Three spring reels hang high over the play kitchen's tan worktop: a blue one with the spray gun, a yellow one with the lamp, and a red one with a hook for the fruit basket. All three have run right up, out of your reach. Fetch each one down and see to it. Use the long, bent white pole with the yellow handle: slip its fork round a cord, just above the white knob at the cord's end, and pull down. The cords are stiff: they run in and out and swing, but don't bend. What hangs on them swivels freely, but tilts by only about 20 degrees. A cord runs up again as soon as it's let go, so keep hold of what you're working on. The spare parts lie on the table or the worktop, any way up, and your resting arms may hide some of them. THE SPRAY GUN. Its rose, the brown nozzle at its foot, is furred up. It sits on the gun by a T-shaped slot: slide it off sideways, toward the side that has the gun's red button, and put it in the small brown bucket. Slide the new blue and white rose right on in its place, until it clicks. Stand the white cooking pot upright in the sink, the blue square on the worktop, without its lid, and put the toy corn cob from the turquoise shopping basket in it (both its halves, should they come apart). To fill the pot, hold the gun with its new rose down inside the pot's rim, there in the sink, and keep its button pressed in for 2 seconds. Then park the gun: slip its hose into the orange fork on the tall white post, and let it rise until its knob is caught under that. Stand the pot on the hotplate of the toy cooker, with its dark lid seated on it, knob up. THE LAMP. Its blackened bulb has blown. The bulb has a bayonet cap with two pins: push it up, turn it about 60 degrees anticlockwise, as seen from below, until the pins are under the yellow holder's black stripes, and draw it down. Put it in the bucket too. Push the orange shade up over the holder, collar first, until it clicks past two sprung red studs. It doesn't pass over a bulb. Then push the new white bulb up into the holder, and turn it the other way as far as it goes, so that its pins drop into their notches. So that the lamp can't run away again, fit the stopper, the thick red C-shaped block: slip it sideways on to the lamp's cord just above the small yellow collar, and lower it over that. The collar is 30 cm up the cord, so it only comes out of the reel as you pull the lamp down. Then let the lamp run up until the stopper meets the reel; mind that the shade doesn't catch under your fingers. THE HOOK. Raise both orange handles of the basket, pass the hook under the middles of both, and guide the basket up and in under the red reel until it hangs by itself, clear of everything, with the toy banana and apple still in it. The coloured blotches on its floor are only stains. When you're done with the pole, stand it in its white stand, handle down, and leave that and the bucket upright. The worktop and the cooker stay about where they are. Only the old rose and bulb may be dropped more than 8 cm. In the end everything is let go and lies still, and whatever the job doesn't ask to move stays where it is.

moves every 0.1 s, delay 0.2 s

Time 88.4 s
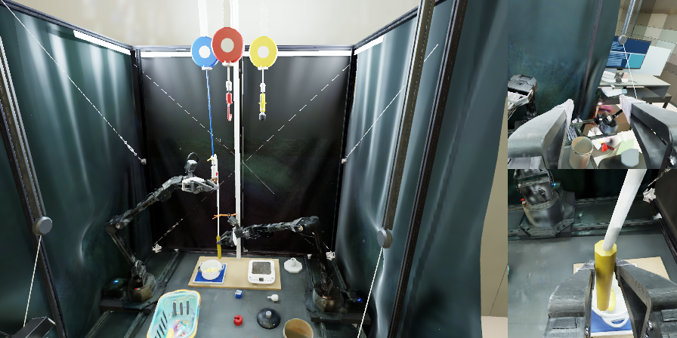C516 R446703549405531502504504600018 L456600499592491462461476411049

L482494536509492502500
L487495528506494501500
L488497528505493502500
L487497531505492502500
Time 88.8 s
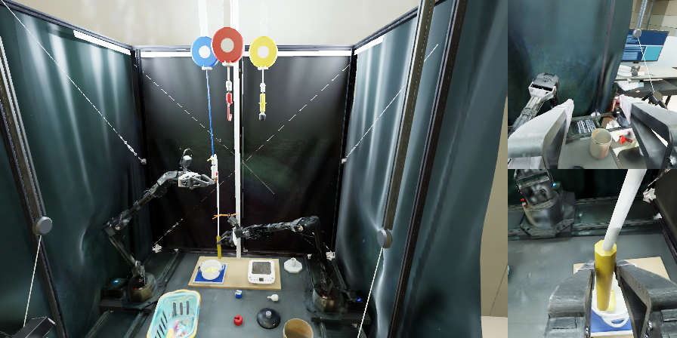C516 R446703549405531502504504600018 L449599509595496469469484406049

L484497538506490502500
L489498530505493501500
L489497529504493501500
L488498532503492501500
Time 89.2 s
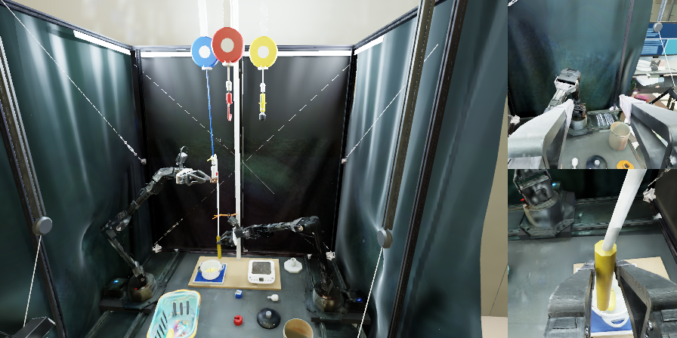C516 R446703549405531502504504600018 L444598520598500479479489403049

L484497539503489501500
L488497530503492500500
L488497530502493500500
L486497533502492500500
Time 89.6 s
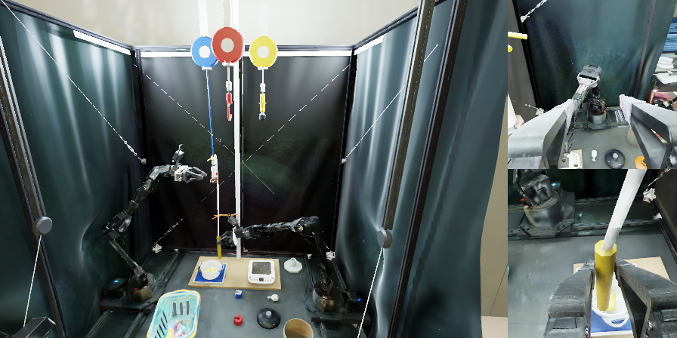C516 R446703549405531502504504600018 L438598530600502491491493401049

L483497538502490500500
L488499532501492500500
L491499527501494500500
L492499525501495500500
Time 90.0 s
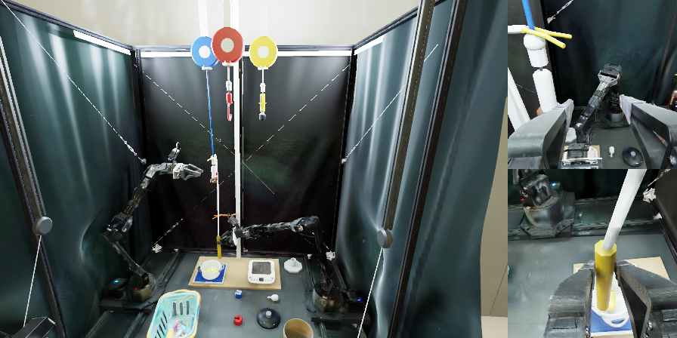C516 R446703549405531502504504600018 L432596540600502502503497400049

L493500525500495500500
L494500523500496500500
L496500519500497499500
L497500518
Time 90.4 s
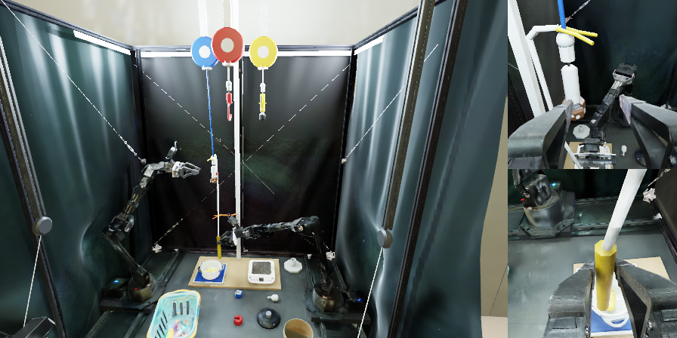C516 R446703549405531502504504600018 L428596547599502510510498401049

L498500516499498499500
L498501517
L498501517499498500500
L498500516
